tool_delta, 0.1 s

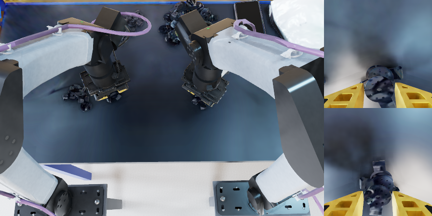R 81 665 264, 0 100 0, 80 0 -60, 27. L -147 674 279, 0 100 0, 92 0 39, 27. Camera 701, -3 95 32, 100 3 0

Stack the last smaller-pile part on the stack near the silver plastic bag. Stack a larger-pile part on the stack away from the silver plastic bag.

R502505509500501500494 L503502506500500500493
